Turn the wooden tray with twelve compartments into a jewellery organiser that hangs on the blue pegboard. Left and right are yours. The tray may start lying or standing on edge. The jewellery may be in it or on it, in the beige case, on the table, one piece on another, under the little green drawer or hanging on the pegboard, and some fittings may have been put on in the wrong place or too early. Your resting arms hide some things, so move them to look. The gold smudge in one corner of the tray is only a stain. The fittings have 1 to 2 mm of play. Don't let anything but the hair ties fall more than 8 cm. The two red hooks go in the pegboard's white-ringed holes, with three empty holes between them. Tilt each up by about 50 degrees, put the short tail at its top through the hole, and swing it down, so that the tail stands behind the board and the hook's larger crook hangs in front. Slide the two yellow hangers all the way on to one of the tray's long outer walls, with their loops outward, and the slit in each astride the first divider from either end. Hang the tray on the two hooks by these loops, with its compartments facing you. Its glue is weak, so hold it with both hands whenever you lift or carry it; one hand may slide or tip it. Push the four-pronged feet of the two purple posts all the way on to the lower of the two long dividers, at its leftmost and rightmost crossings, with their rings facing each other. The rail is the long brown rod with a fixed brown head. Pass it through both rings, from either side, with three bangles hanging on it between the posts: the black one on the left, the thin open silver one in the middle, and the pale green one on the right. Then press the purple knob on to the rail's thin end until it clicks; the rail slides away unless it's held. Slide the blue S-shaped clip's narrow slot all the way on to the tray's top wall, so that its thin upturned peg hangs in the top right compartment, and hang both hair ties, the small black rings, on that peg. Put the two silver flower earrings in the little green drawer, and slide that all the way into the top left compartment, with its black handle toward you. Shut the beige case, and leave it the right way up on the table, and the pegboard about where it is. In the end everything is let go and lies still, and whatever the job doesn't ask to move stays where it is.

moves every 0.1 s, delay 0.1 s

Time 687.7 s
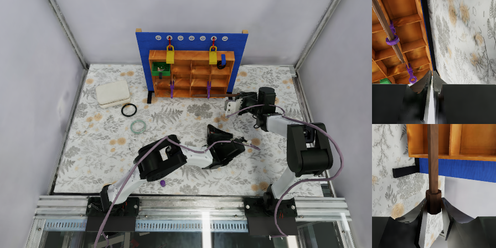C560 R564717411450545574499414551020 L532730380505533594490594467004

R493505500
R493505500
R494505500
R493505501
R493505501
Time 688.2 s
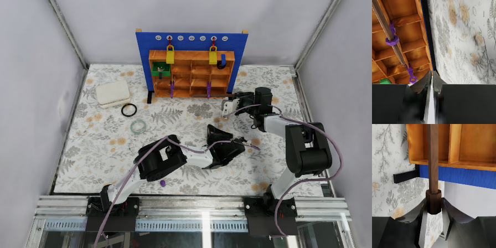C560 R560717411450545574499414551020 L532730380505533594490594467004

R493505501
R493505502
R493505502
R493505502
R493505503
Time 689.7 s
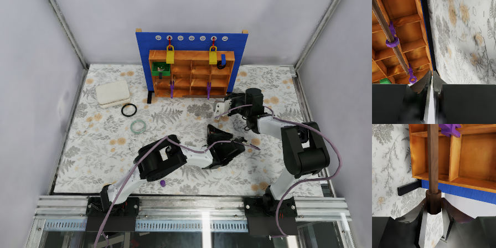C560 R553717410450545574499414552020 L532730380505533594490594467004

R500505507
R500505507
R500505506
R500503503
R500501502
R500501502
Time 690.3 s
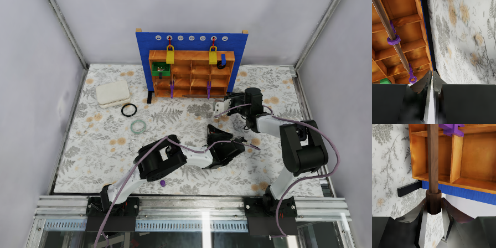C560 R553718411451545574500415552020 L532730380505533594490594467004

R500501502
R500501502
hold
hold
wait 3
L499499494496504504540
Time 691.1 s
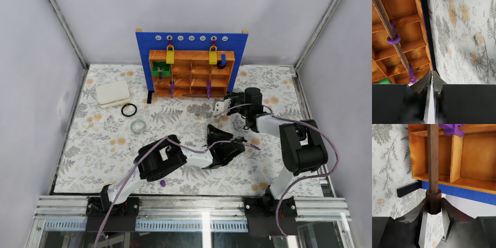C560 R553718412451546574500415552020 L532730380505533594490594467004

L498497487492507507540
L494495480487510512540
L490489474484512514540
L485486471483512516540
L480487470482512518530
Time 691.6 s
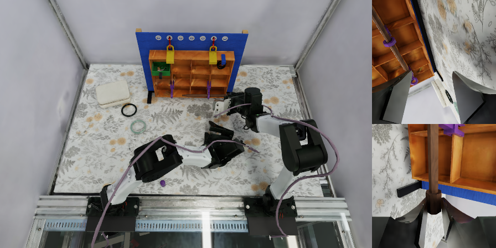C560 R553718412451546574500415552020 L530728375509546589477588457082

L472492471481512521510
L466495473480511524500
L459494476480511526500
L455490480481510526500
L449485487482508527500
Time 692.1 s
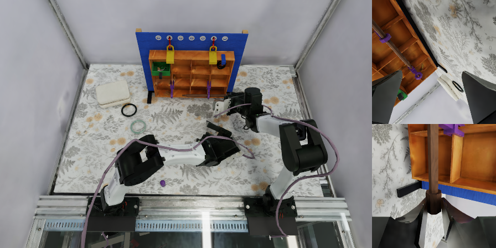C560 R553718412451546574500415552020 L522722367507564576456571445091

L444482493483507528500
L439478505485506530500
L439472512487506530500
L445469515489505527500
L451469515490505524500
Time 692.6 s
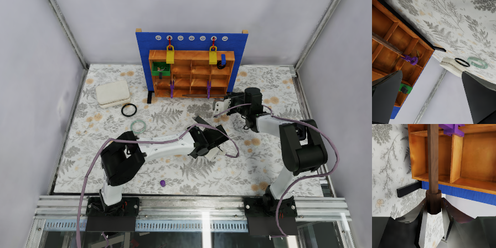C560 R553718412451546574500415552020 L502714370488575565437545437091

L456472513490505521500
L456477512489504519500
L454480511487503518500
L453481510487502516500
L452487508485500512500
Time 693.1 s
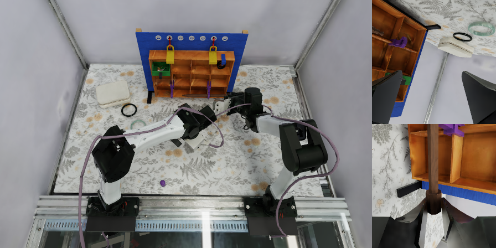C560 R553718412451546574500415552020 L486706378473577557431526433091

L451493505484499509500
L453497503483498507500
L456506501482495502500
L459513499482493498500
L470514496485494497500
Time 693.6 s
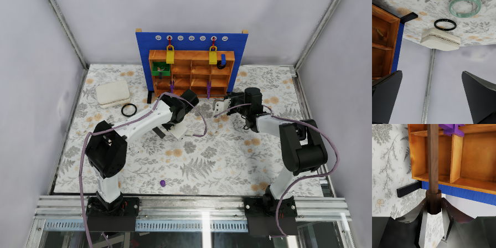C560 R553718412451546574500415552020 L468706382465584541437512423091

L474522496486495496500
L477530495486495495500
L476537496486495494500
L476545496487495496500
L481547498489497497500
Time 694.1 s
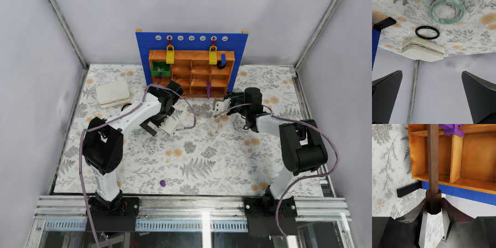C560 R553718412451546574500415552020 L457713383467590528448507415091

L488546499491499498500
L492542499492500498500
L494532499494501498500
L494527498495502499500
L495525497495502499500
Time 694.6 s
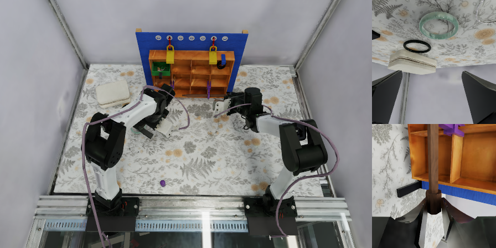C560 R553718412451546574500415552020 L453723384469592523451505413091

L495525496494503500500
L495524495494502500500
L494524495494502501500
L494524494494502501500
L494524494494502501500
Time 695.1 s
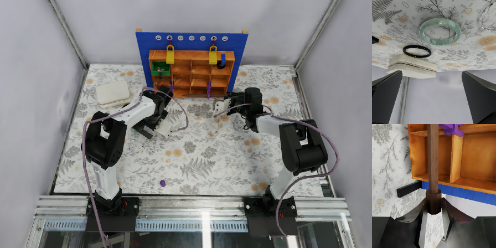C560 R553718412451546574500415552020 L452727385470592523451506413091

L494522493494502501500
L495519493494502501500
L496516493494503501500
L497515493494503501500
L496515492494502501500
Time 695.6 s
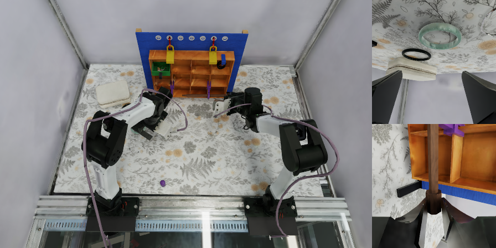C560 R553718412451546574500415552020 L452729385470592524451506413091

L496515491493502501500
L496514491493502502500
L495514491493502502500
L495514491493502502500
L496514491494502502500
L496513491494502502500
L495514491493502502500
L495513491494502502500
L495514491493502502500
L495513491493502502500
L495513491494502502500
L496513491494502502500
L496513491494502502500
L495513491494502502500
L495513491494502502500
L495513491493502502500
L495513491494502502500
L496513491494502502500
L496513492494502502500
L495513491494502502500
L496513491494502502500
L496513491494502502500
L496513492494502502500
L496513491494502502500
L495513491494502502500
L496513491494502502500
L496513491494502502500
L496513492494502502500
L496513492494502502500
L496513491494502502500
L496513491494502502500
L496513492494502502500
L496513491494502502500
L496513491494502502500
L495513491494502502500
L496513492494502502500
L496513491494502502500
L496513492494502502500
L496513491494502502500
L496513492494502502500
L495513492494502502500
L496513492494502502500
L496513491494502502500
L496513491494502502500
L496513492494502502500
L496513492494502502500
L496513491494502502500
L496513491494502502500
L496513492494502502500
L496513492494502502500
L496513492494502502500
L496513491494502502500
L496513491494502502500
L496512492494502501500
L497510493495502501500
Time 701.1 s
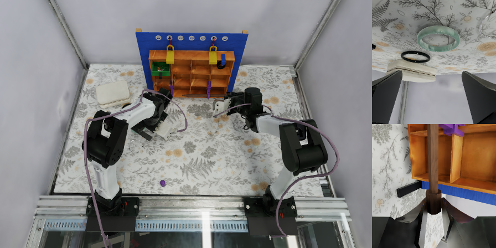C560 R553718412451546574500415552020 L452730384470593522451505413091

L497512492494502501500
L496514490493502501500
L496516488491502501500
L496515489492502501500
L496515489492502501500
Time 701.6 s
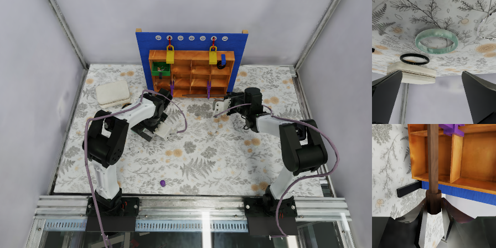C560 R553718412451546574500415552020 L452732384470593520450503413091

L495515488491502501500
L495514489492502501500
L495513489493502501500
L496511490493501501500
L496510490494501501500
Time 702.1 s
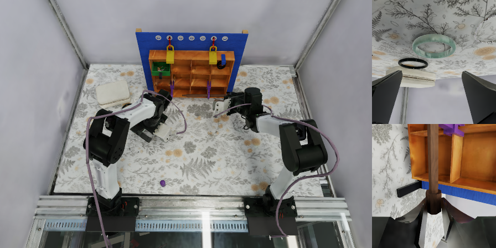C560 R553718412451546574500415552020 L451733383470594518450501414091

L497508492494501501500
L497508492495501501500
L497508492495501501500
L497508492495501501500
L497508492495501501500
L497508492495501501500
L497507492495501501500
L497505493496501501500
L497503495497501501500
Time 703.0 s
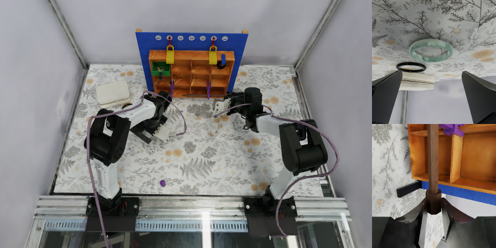C560 R553718412451546574500415552020 L451735382470594516449498414091

L497501496
L498501496
L498500497
L498500497
L498500497
L498500497
L498500497
L498500497
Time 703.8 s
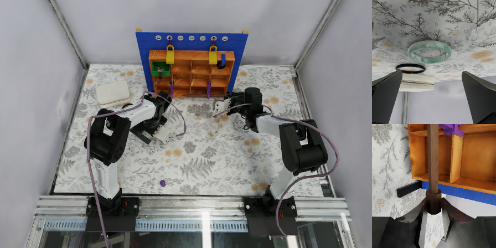C560 R553718412451546574500415552020 L451736381470594515449497414091

L498500498
hold
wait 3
L497505500
L495508501
L494510502
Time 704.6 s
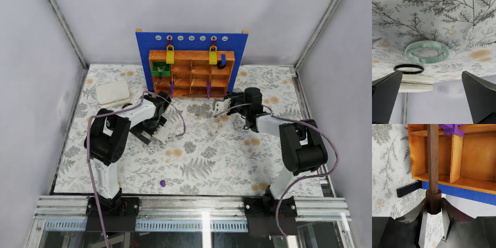C560 R553718412451546574500415552020 L450736380469594513449495414091

L496510505
L499507507
L500506507
L500507508
L499508508
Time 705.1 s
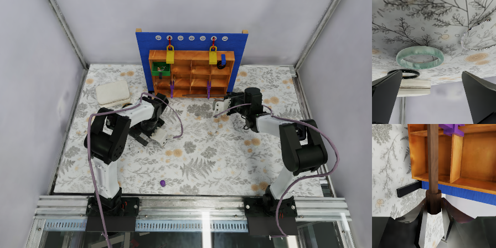C560 R553718412451546574500415552020 L447739380468594512449493414091

L499508508
L500505507
L502502506
L503501506
L503501506
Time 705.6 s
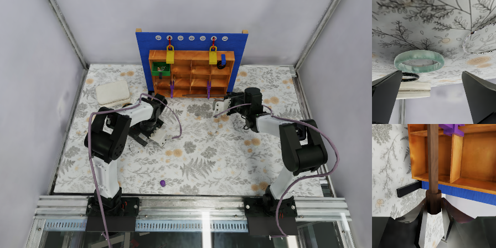C560 R553718412451546574500415552020 L446741381468594512449493414091

L503501505
L503501505
L503501505
L503500505
L503500505
L503500505
L503501505
L503501505
L502501504
L502500504
L502500503
L502500503
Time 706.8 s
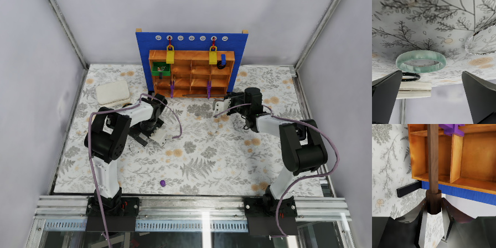C560 R553718412451546574500415552021 L447741381469594513449495414091

L502500503
L502500503
L502500503
L502500503
L502500503
L501500502
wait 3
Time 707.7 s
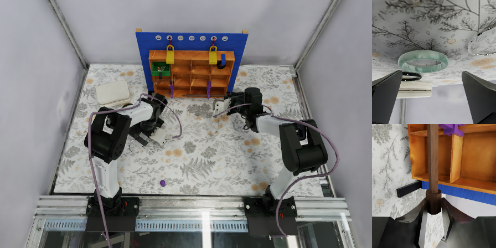C560 R553718412451546574500415552021 L447741382469594514449496414091

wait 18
L502496505501499499500
L504492509504498499500
L502496510504499499500
L501500511503499499500
L500502511503499499500
L498505510503499499500
L498505509
L498506507
L497509505
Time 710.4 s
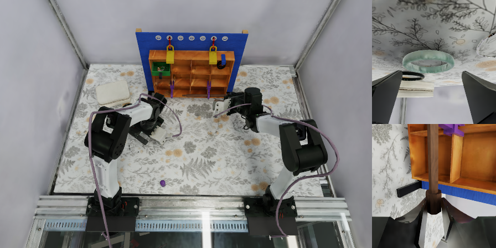C560 R553718412451546574500415552021 L447742384471594517449500414091

L496511503
L496509502
L497506502
L498503502
L498503502
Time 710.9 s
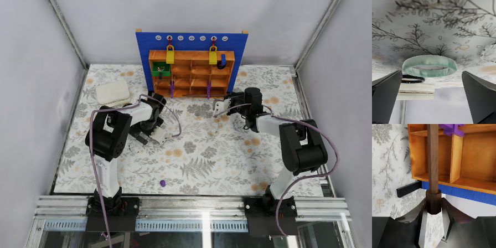C560 R553718412451546574500415552021 L447744385471594517449500414091

L498503501
L498503501
L498503501
L498503501
L498503501
L498503501
L498503501
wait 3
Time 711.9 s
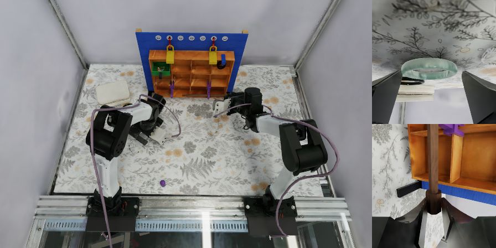C560 R553718412451546574500415552021 L446745385470594517449499414091

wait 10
L501502501
L501505501
L501508501
L501506501
L500505500
L500504498
L500504497
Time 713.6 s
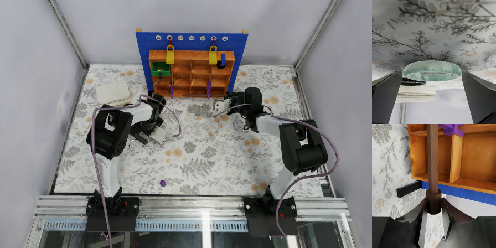C560 R553718412451546574500415552021 L446745386470594518449500414091

L500504497
L500504497
L500504497
L500504497
L500504497
L500504497
L500504497
L500504497
L500504497499499500470
L500504497499499500470
L500504497499499500478
L501504496499499499490
L501504496499499499490
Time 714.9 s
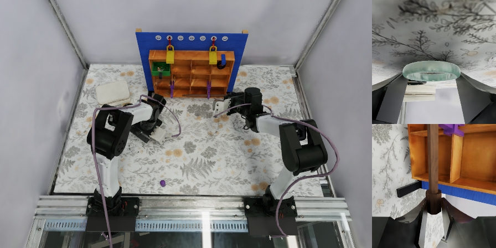C560 R553718412451546574500415552021 L446745386469593518449500414072

L501504496499499499490
L501504496
L500504496
L500504496
L500504496
L501504496
L501504496
L501504496
L500504496
L500494496
L500485496
L502465495499499498490
L502445493500499497490
L503425488503499493490
L503410484508498490490
L502428485507499491490
L501435476506498489490
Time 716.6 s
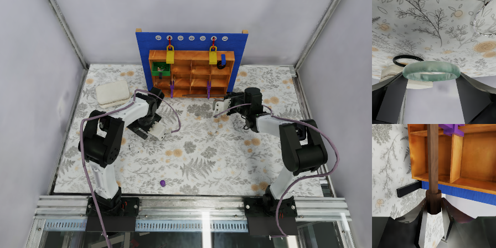C560 R553718412451546574500415552021 L447726383476595521450506414072

L502443468506498487490
L508447470507498482490
L514448475511498477490
L521460485511499475490
L526473493510499474490
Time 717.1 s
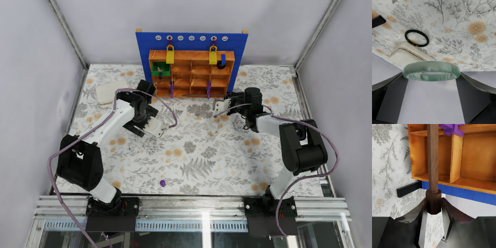C560 R553718412451546574500415552021 L450708376494595531452525416072

L531478503510500473490
L536475511513501472490
L540468518515502470490
L542463521517503470490
L544458523518505469490
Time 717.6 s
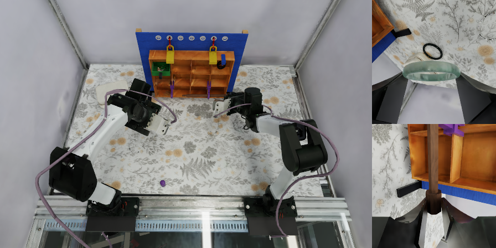C560 R553718412451546574500415552021 L461704378520590538460543419072

L544455524518506469490
L545451524518508469490
L545448524519509469490
L545446523519510470490
L545444522520511470490
